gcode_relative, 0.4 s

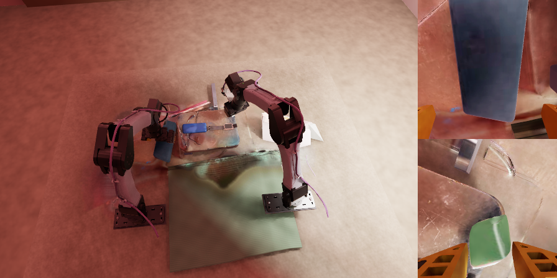R 452 -137 36, 24 9 -97, 41 -91 1, 36. L 345 229 8, 8 -2 -100, -19 -98 0, 93. Camera -161 27 948, 46 -3 -89, -9 -100 -2

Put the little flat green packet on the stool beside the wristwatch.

T1 G91 G1 X-0.4 Y0.0 Z-1.1 A0.2 B-0.3 C0.0 S22.2
